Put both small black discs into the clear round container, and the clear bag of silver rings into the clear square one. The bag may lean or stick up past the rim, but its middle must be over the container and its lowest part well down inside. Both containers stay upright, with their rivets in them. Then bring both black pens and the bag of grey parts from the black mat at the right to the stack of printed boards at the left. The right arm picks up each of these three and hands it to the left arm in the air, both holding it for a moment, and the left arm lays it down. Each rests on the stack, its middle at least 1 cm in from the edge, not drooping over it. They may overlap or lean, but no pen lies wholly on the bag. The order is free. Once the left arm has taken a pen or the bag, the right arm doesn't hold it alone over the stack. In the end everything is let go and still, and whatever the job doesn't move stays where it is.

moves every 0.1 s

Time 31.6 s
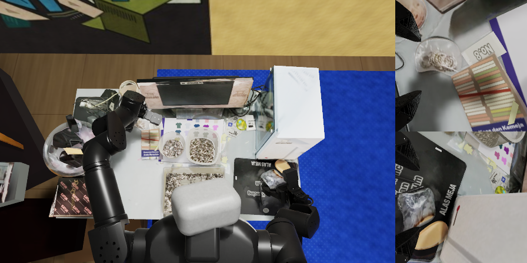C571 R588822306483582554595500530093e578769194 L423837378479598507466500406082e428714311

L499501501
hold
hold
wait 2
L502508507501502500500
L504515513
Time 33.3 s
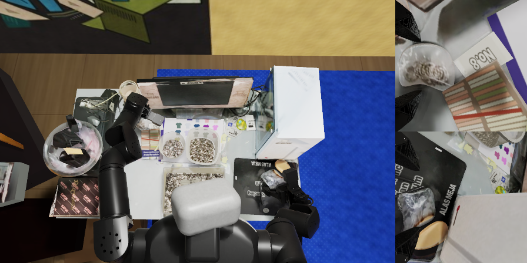C571 R588822306483582554595500530092e578769194 L424849384479597509462500408081e436734309

L501498500500500500489
L500497500500500500491
L498498500500499500481
L499499500500499500484e494501499
L499500500500500500485e495502499
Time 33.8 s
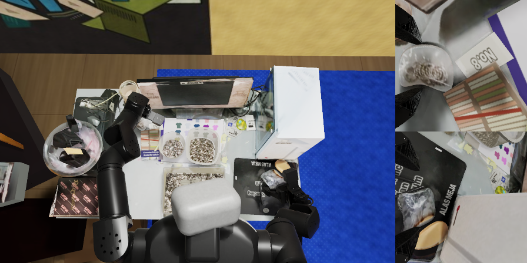C571 R588822306483582554595500530093e578769194 L424848384478597509461500408074e436733309

L503502499500499498485
L501501499500500499485
L499499502502500500490
L497496505504500501490
L496494506504500502490
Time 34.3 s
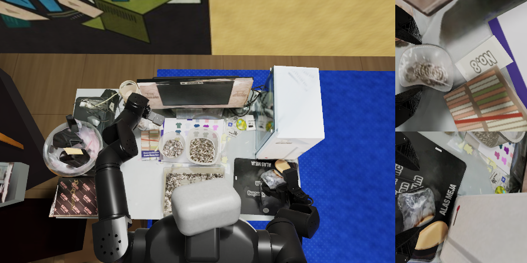C571 R588822306483582554595500530093e578769194 L424848385478597512462503408073e434730309

L496494505504500502490
L498488503
L498482499
L499474497
L500470494
